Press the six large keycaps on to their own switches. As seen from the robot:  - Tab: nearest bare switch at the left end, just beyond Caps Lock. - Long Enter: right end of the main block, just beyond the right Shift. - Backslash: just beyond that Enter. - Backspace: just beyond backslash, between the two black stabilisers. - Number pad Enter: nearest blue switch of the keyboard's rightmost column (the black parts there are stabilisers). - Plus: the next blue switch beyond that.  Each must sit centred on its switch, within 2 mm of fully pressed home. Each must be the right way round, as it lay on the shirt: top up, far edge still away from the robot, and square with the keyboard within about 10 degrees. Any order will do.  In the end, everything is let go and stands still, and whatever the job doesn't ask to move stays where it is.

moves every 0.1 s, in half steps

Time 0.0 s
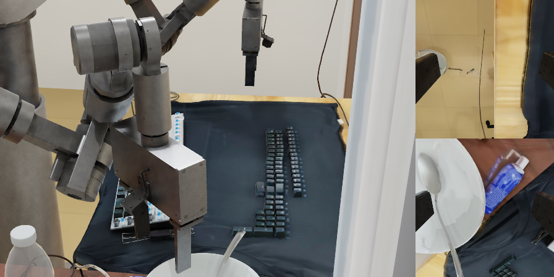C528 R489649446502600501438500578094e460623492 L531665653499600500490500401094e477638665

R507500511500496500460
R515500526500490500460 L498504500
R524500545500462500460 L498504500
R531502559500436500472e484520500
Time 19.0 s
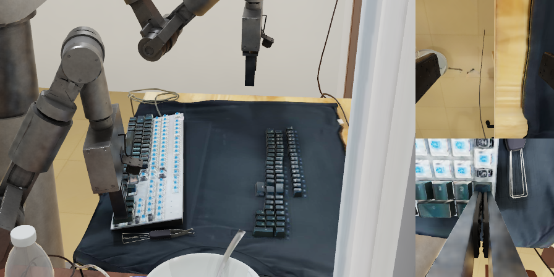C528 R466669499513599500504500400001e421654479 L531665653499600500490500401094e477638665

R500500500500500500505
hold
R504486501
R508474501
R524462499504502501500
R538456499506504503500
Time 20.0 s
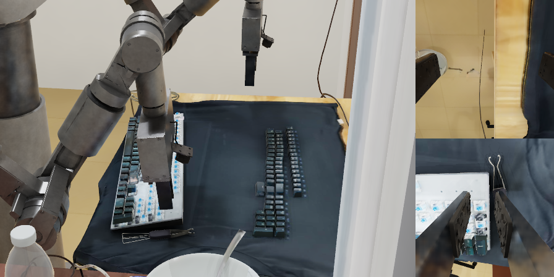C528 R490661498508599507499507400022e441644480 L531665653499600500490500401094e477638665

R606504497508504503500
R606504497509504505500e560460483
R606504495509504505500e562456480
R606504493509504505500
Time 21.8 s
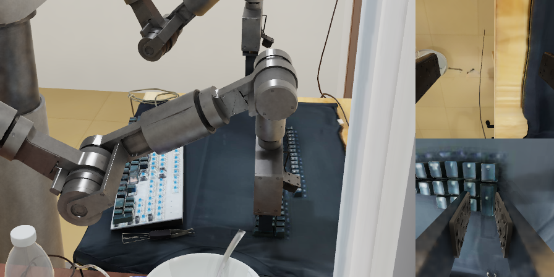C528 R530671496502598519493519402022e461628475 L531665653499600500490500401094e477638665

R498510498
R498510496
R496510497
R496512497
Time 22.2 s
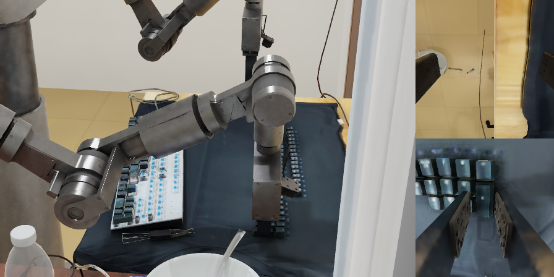C528 R530673495501598519493519402022e460630475 L531665653499600500490500401094e477638665

R498510498
R498508498
R500506498
R500504500
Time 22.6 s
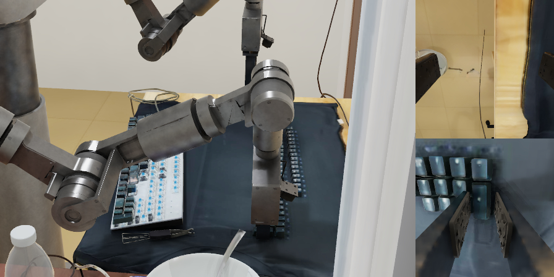C528 R530674495502598519493519402022e460630474 L531665653499600500490500401094e477638665

R500502500
R500502498
R500502498498500500495
R500502498498500500495
R500500498500500500494
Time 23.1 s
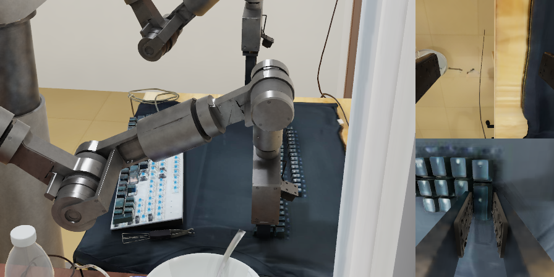C528 R530674495502598519493519402016e460630474 L531665653499600500490500401094e477638665

R500500498500500500494e501500490
R500500500500500500495
R500500498500500500495
R500502498500500500495
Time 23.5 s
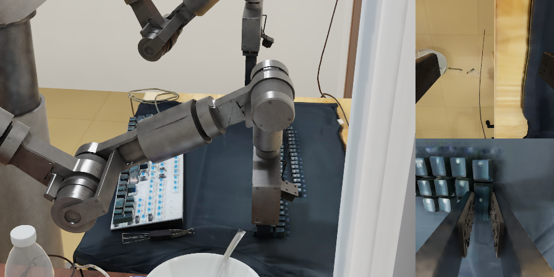C528 R530674495502598519493519402014e460631473 L531665653499600500490500401094e477638665

R500502500500500500507
hold
hold
R498490500
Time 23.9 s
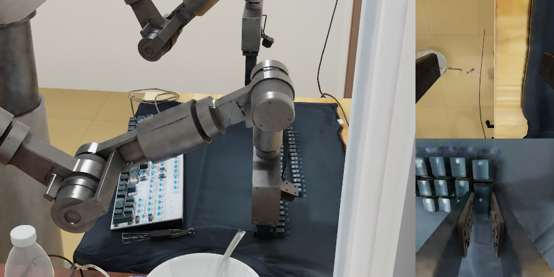C528 R530674494502598519493519402014e460630473 L531665653499600500490500401094e477638665

R498480500
R496468500
R494456501500498498500
R458452505499496494500
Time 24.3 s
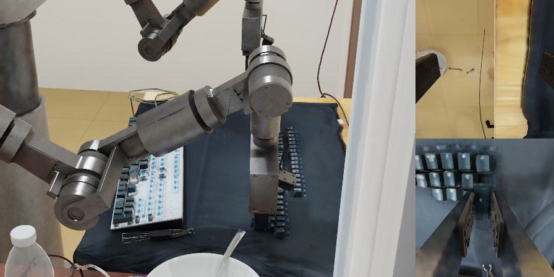C528 R527667494503598519494519402014e459630473 L531665653499600500490500401094e477638665

R422452507499494490500
R392474509499494490500
R380488509501494490500
R374496511501494492500
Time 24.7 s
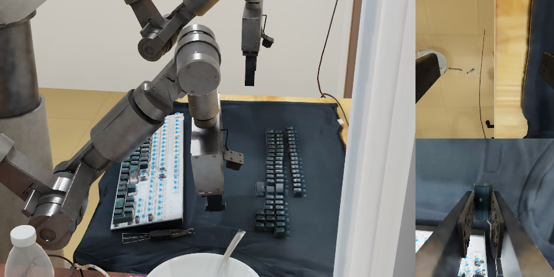C528 R505661496510598519500519402014e447641475 L531665653499600500490500401094e477638665

R375498513499494492500
R375500515499494492500
R375500515501494490500
R411506511501496492500
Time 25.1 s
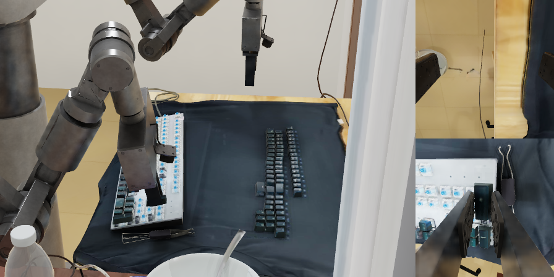C528 R480660499516597519506519402014e432650476 L531665653499600500490500401094e477638665

R446514507
R476518503e474514481
R492520501e483510476
R500514498
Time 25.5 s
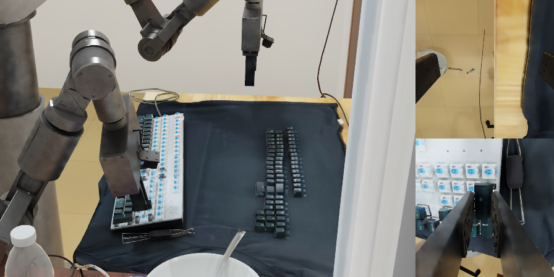C528 R475664500517597519506519402014e426653474 L531665653499600500490500401094e477638665

R498510500
R500504500
hold
hold
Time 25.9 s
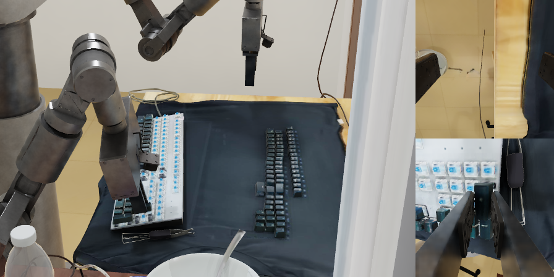C528 R475665500517597519506519402014e424654474 L531665653499600500490500401094e477638665

hold
R500506500
R502512498
R502514498
R502512500
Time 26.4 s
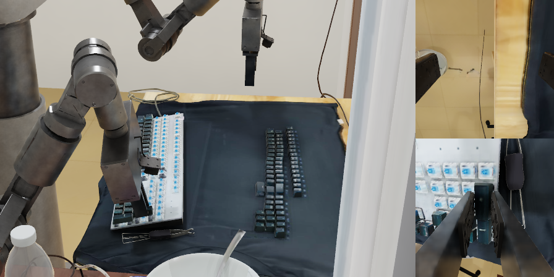C528 R476667499517597519506519402014e423654473 L531665653499600500490500401094e477638665

R500510500
R500508500e500502482
R500504500e502502480
R500502500
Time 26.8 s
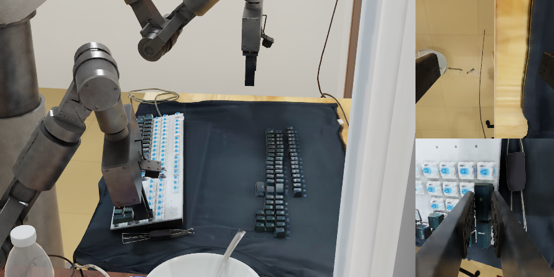C528 R476668500517597519506519402014e422655470 L531665653499600500490500401094e477638665

hold
hold
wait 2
R500500500500498500514
R502500500500498500507
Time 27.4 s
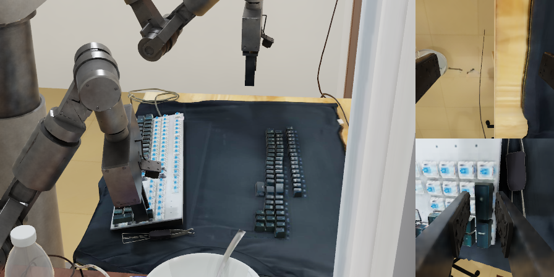C528 R476668500516597519507519402023e423655470 L531665653499600500490500401094e477638665

R504488500
R508474499
R525466509498502502500
R540462517497502504500e573466507
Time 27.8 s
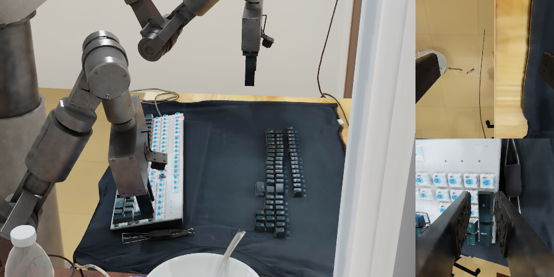C528 R479663500515597518505518402021e430651472 L531665653499600500490500401094e477638665

R565474536495502505529e577460517
R585490550493504505529
R590498560493504507512
R590502560495504507500
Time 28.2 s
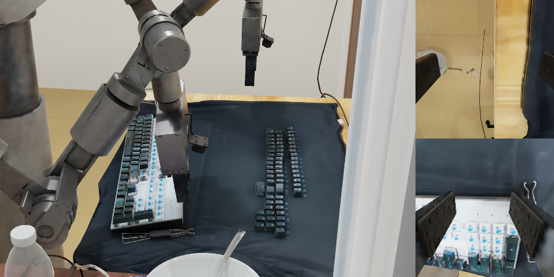C528 R496662511510599513501513401050e445642478 L531665653499600500490500401094e477638665

R588504558495504507500
R588504558495502507500
R588504560495502507500
R588504560493504507500e564430532
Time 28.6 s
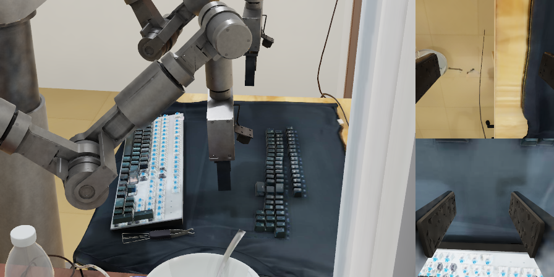C528 R515664523505599509498509400050e457630487 L531665653499600500490500401094e477638665

R588506560493504507500e564422532
R588508558495504507500
R561514541497502504500
R535520524496500502500
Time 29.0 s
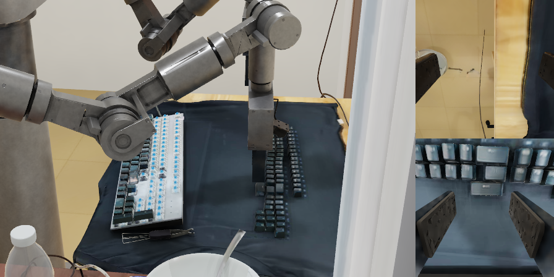C528 R530667533501600505495505400050e467617493 L531665653499600500490500401094e477638665

R513524506
R501520496
R497514494
R498510496
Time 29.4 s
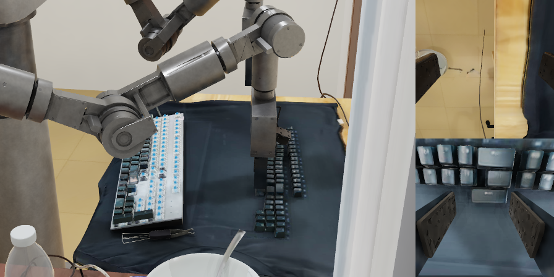C528 R530670533500600505495505400050e467616494 L531665653499600500490500401094e477638665

R498504498
hold
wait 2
R500502500
R498504500
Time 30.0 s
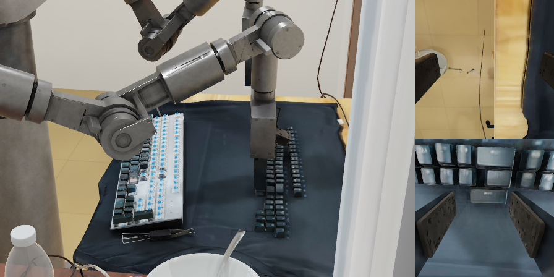C528 R530671533500600505495505400050e466617494 L531665653499600500490500401094e477638665

R498508498
R498512496
R500512496
R500512496
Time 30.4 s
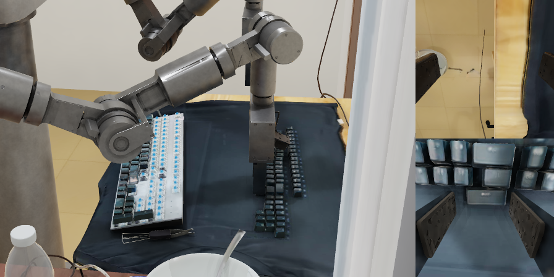C528 R530673532500600505495505400050e466618493 L531665653499600500490500401094e477638665

R498510496
R498508498
R500504500
R500504498
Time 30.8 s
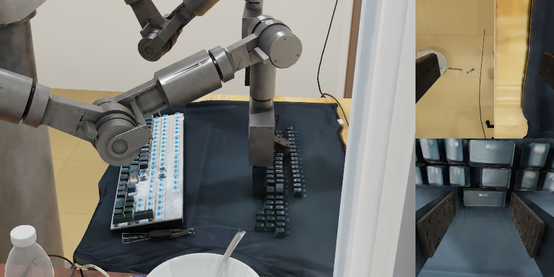C528 R530674532500600505495505400050e465619493 L531665653499600500490500401094e477638665

R500502498500502500495e504502487
R500502500500502500495e504502487
R500500500500500498494
R500500500500500500494
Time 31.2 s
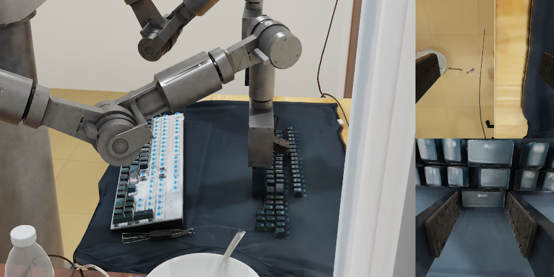C528 R530675532501600505494505400042e465619492 L531665653499600500490500401094e477638665

R500500500500500500494
R500500500500500500494
R500500500500500500494
R500500500500500500495
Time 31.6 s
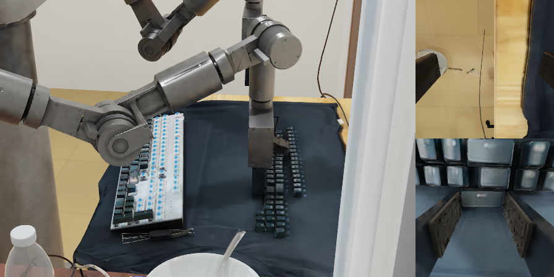C528 R530675532501600505494505400039e465619492 L531665653499600500490500401094e477638665

R500500500500500500495
R500500500500500500507
R498490502
R497480504
R495466505500498498500
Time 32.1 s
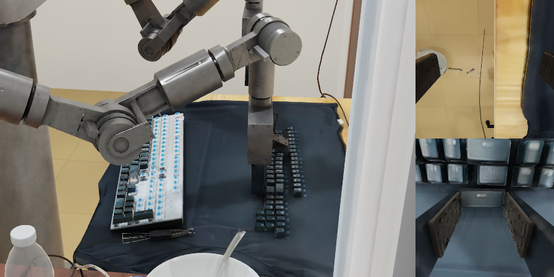C528 R529672531501600504494504400039e465619492 L531665653499600500490500401094e477638665

R492458503
R458456501499496494500
R424454501501496492500
R400476506501496494500
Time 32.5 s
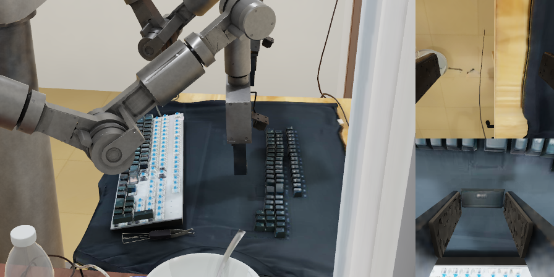C528 R518662533505600505497505400039e461625492 L531665653499600500490500401094e477638665

R396490509499496494500
R393498511499496494500
R391498513501496492500e449550494
R391498513501496492500e451544492
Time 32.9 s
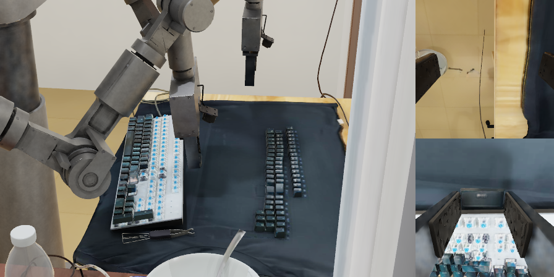C528 R495661535511599505500505400039e449636492 L531665653499600500490500401094e477638665

R395498511499494492500
R395500511499494494500
R393502511499496494500
R422512507499496494500
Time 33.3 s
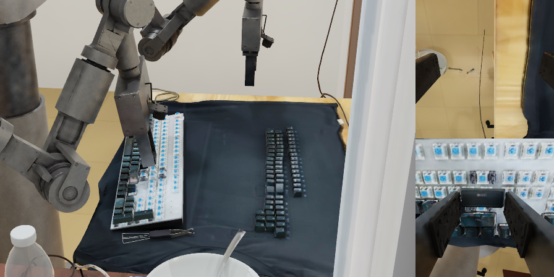C528 R474661537516599505504504400039e439643493 L531665653499600500490500401094e477638665

R454520504e475522481
R480522500e493514475
R496522499
R500516498
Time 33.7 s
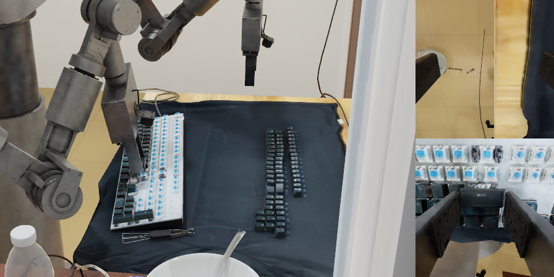C528 R470665538517598505504504400039e436646490 L531665653499600500490500401094e477638665

R498510498
hold
Re509498489
Re509498491
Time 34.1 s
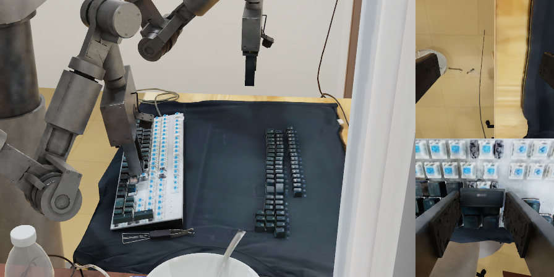C528 R470666537517598505504505400039e436646489 L531665653499600500490500401094e477638665

hold
hold
hold
R504506501
R506510501
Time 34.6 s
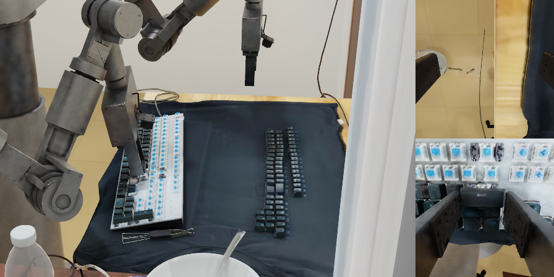C528 R470667538517598505504505400039e436646488 L531665653499600500490500401094e477638665

R504510500
R502508500
R500504500e510498483
R500504500e514498482
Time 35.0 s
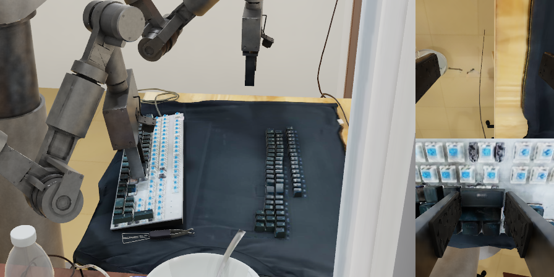C528 R471668538517598505504505400039e437647487 L531665653499600500490500401094e477638665

hold
hold
hold
hold
R500498500500500498514
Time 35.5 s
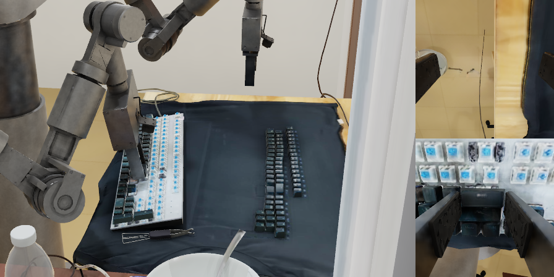C528 R471668538517598505505504400044e438646486 L531665653499600500490500401094e477638665

R500498500500500498507
R498486500
R496474502
R505480507502500500463e529484503
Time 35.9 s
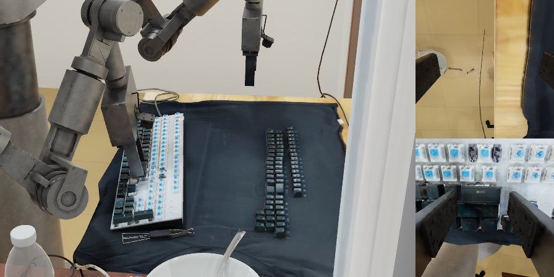C528 R470665538517598505504504400037e439645487 L531665653499600500490500401094e477638665

R514490512502500500463e528484497
R509502507500500500482
R502512500
R500514498
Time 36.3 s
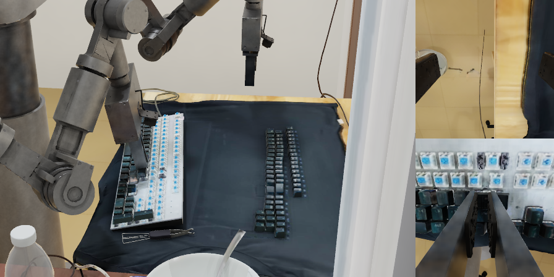C528 R472666539518598506504505400008e442644486 L531665653499600500490500401094e477638665

R502512498e508500483
R502510500e512496482
R502508498
R500506500
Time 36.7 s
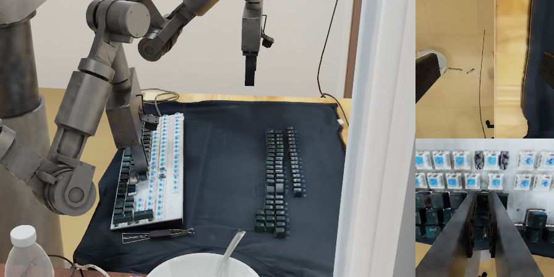C528 R472668539518598506504505400008e443644483 L531665653499600500490500401094e477638665

R502504500
hold
Re509496495
Re509496495
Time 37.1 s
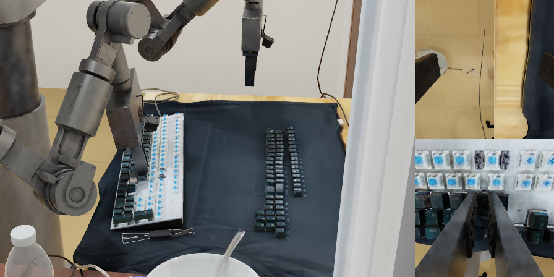C528 R472668539518598506504505400008e443644482 L531665653499600500490500401094e477638665

hold
hold
hold
R504486501500498500500
R508472501500496500500
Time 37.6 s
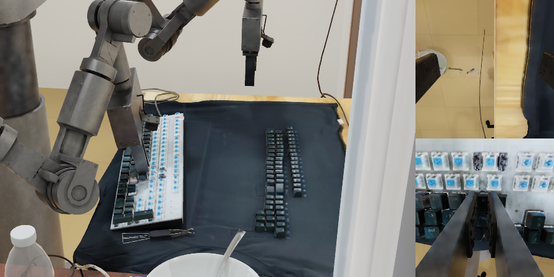C528 R473667539517598505505505400008e445643481 L531665653499600500490500401094e477638665

R530464496503480496500
R546462496507466491500
R579476490510454487519
R603490489512444484519e546476400
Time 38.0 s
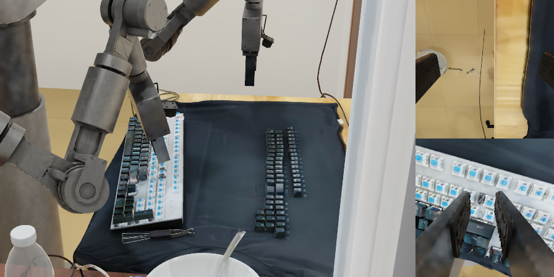C528 R485661539521596518535509407024e452638473 L531665653499600500490500401094e477638665

R613498484512442484505e537476395
R613500484514440484500
R611504484514442484500
R611504484514444484500
